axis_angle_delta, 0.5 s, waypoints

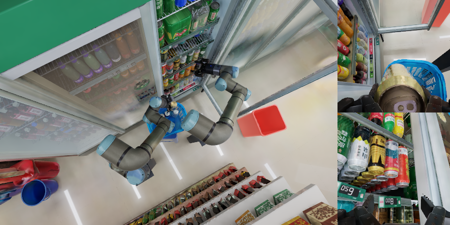R 474 -440 1228, 72 51 -47, -58 82 0, 77. L 357 -168 1034, 1 -39 -92, -99 10 -6, 66. Camera 49 18 2397, 18 -10 -98, -50 -87 0

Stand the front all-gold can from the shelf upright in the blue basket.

right position: 0.0 0.0 0.0; rotation: 0.50 0.86 -0.08 0.1; gripper: 7.7
left position: -8.4 -0.8 -19.8; rotation: 0.60 -0.12 -0.79 34.7; gripper: 2.5
